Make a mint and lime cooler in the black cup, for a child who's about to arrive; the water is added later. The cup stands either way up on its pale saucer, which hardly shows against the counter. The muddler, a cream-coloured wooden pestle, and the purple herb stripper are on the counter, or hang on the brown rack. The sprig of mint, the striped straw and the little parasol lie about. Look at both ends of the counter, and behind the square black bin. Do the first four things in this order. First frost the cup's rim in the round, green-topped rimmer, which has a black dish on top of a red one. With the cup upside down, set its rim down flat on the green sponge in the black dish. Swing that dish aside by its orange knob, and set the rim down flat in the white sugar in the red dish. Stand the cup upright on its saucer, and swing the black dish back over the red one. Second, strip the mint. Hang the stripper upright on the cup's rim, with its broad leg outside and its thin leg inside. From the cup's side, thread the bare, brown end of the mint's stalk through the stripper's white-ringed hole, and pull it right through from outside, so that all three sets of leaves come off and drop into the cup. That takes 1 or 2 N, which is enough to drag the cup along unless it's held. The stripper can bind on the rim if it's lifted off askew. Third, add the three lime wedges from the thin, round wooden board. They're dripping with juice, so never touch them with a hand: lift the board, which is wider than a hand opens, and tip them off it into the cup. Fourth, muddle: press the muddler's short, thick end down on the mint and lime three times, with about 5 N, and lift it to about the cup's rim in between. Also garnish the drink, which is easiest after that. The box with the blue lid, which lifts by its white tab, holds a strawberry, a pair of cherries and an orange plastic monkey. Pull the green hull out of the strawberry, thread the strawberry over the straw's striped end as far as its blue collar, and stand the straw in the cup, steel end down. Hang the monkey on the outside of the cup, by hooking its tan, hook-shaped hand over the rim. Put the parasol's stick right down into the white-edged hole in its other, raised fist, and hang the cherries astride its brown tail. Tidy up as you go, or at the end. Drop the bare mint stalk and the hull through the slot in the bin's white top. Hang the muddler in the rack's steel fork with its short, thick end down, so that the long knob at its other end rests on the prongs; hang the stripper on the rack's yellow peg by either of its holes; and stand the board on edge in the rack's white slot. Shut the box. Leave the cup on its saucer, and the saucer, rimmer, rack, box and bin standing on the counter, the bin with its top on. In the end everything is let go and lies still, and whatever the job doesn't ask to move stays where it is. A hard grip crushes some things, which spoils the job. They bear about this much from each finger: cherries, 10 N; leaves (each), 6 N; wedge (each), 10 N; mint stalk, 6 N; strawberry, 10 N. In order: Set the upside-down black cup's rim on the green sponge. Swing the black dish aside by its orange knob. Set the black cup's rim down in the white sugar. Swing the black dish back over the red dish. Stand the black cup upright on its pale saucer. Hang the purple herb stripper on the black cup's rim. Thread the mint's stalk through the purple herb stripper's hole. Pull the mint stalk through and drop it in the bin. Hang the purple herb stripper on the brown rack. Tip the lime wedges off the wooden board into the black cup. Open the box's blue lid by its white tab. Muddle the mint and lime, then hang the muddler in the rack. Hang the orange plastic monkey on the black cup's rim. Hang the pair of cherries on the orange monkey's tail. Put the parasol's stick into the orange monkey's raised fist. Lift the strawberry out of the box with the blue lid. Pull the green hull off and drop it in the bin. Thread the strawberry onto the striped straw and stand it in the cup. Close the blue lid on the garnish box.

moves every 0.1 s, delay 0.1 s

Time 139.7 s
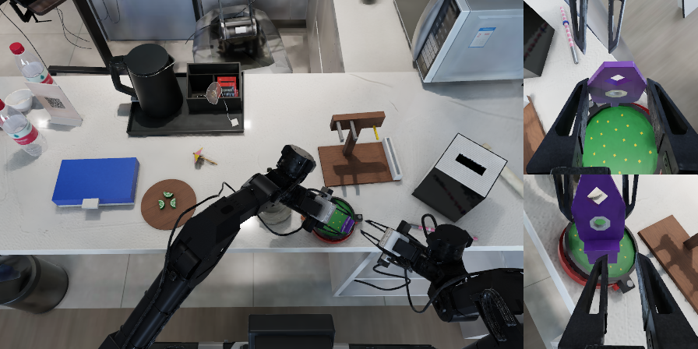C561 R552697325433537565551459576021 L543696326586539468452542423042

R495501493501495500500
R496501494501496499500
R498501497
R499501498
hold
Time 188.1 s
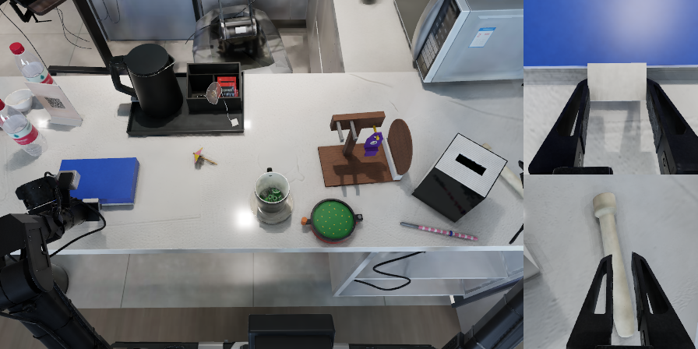C561 R658698368497563577590468530015 L383718347499581558600499504040

R511523496496498499500
R508518497497499499500
R507515498498499499500
R505513499499498499500
R505511498
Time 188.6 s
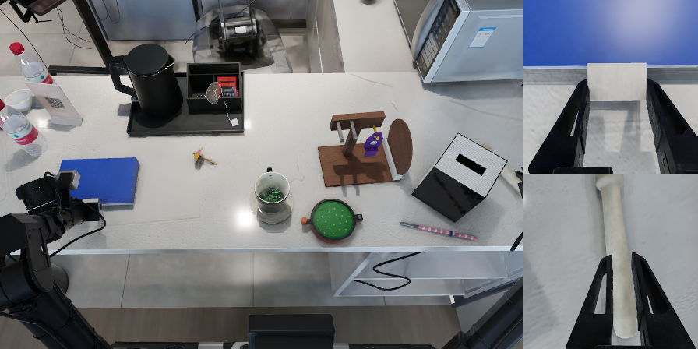C561 R662708367495567574588467535015 L383718347499581558600499504040

R504509498499499500500
R504508499
R503509499499499500500
R503509498498499499500
R503507498
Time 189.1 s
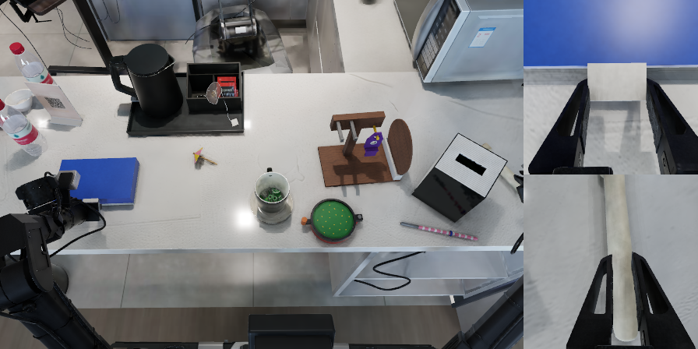C561 R663712367495568573587467537015 L383718347499581558600499504040

R502503499
R502502499
R502501499
R502501499
R502501499
R502501499
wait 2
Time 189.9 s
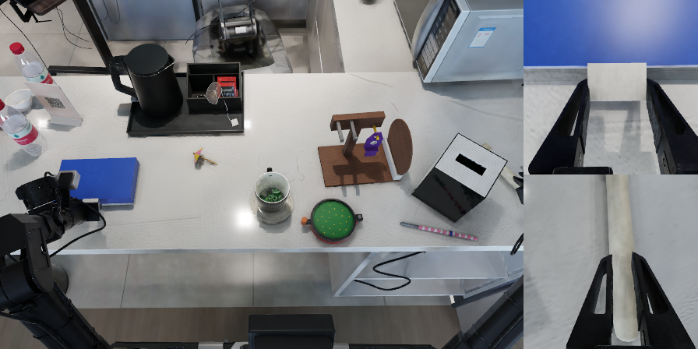C561 R664713366494569572586467538015 L383718347499581558600499504040

hold
hold
R500500500500500500528 L500487504502500500500
R500500500500500500528 L501473508503500500500
R501511510500500500515 L501465513505500500500
R501522520 L500462517507500500500
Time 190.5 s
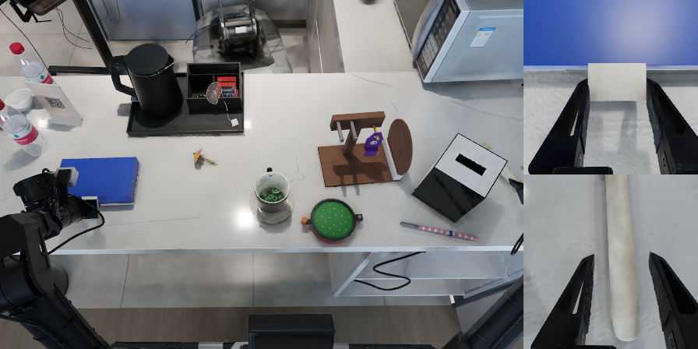C561 R664714367495569572586466538042 L383714349498581558600499504040

R499524519 L500472514506501500500
R495523520 L500474517505501500500
R496520522500500500500 L500473521504500499500
R496511517 L499471528505500500500
R495505508 L499473531506500500500
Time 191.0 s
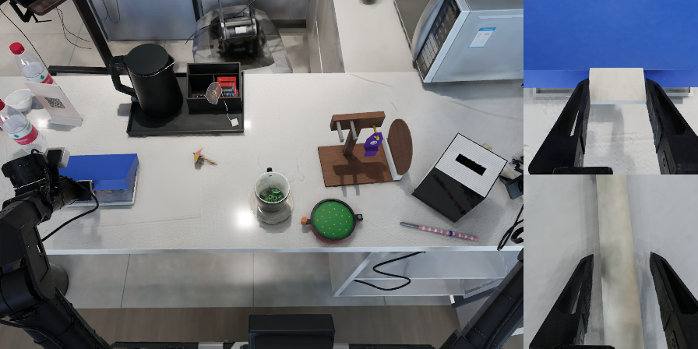C561 R665723375496569572586466537043 L383701356498578563600499504040

R497503502 L499477533506500500500
R497503501 L500481533505500500500
R497503501 L500486535504500500500
R497503501 L500490536504501499500
R497502501 L499495538504501499500
